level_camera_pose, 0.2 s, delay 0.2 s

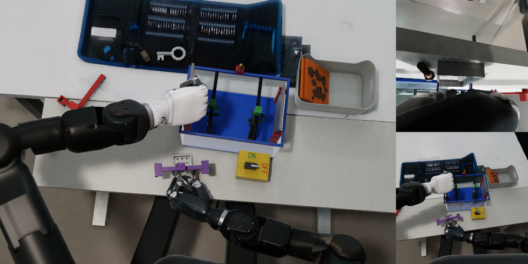R -47 1248 205, -22 56 80, -96 0 -27, 14, tips -33 91 166, -35 131 177, -33 94 115, -52 95 112, -70 99 108. L -17 1049 363, 8 76 65, 99 -1 -12, 4, tips 4 96 162, 5 128 172, 14 99 111, 32 102 111, 50 107 111. Camera 1279, 0 97 25, 100 0 0
R488812301478556580404500473014t500500500i500500500m500500500r500500500l500500500 L496762341508576565599499488004t500500500i500500500m500500500r500500500l500500500

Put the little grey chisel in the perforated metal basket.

R488812301478556580404500473020 L496763340509576564599499488000
